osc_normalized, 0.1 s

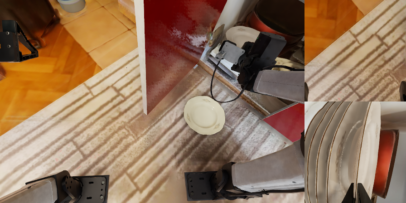R 449 -386 198, 81 -41 -42, 38 -19 91, 4. L 275 278 385, 48 0 -88, 2 -100 1, 98. Camera 50 -5 619, 42 -3 -91, -3 -100 2

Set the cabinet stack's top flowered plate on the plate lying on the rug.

[0.002, -0.006, -0.002, 0.000, 0.000, 0.000, 1.00, 0.000, 0.000, 0.000, 0.000, 0.000, 0.000, -1.00]
